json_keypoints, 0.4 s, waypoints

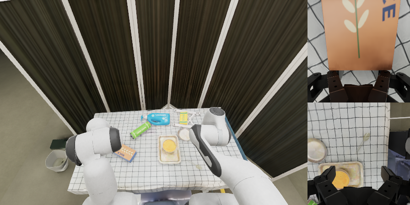R 330 -256 300, -1 2 -100, -100 4 1, 85. L 460 405 24, 0 -1 -100, -88 48 0, 56. Camera -84 26 1127, 69 2 -72, 0 -100 -2
{"right": {"points": [331.4, -258.2, 420.4, 382.4, -257.9, 299.8, 277.7, -253.7, 301.0]}, "left": {"points": [460.6, 405.8, 143.8, 426.8, 423.0, 23.8, 493.6, 386.6, 23.8]}}

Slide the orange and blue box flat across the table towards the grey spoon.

{"left": {"points": [423.0, 347.9, 150.0, 388.3, 364.3, 30.1, 457.3, 331.7, 29.9]}}
